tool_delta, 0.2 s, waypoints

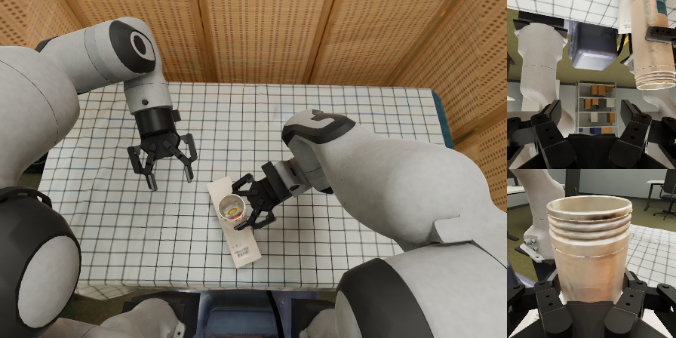R -47 699 145, -84 31 -44, -47 -2 88, 63. L -176 575 191, 23 46 -86, 97 0 25, 68. Camera 863, 1 93 36, 100 -1 0

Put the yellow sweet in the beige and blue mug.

R483511507499501502460 L497467484502498500499
